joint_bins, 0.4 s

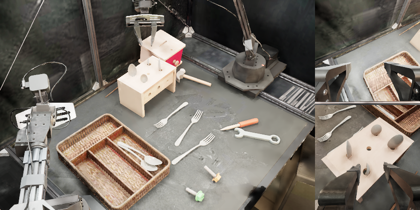R joints -67 24 -10 52 102 -118, 300 -159 208, -63 57 -52, 66 75 4, 31. L joints 53 -52 56 10 36 -9, 229 330 220, 66 -38 -65, -50 -87 0, 60. Camera -464 611 917, 49 -53 -69, -74 -67 0

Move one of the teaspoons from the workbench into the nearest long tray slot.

127 128 128 128 129 129 135 128 128 128 128 128 128 255
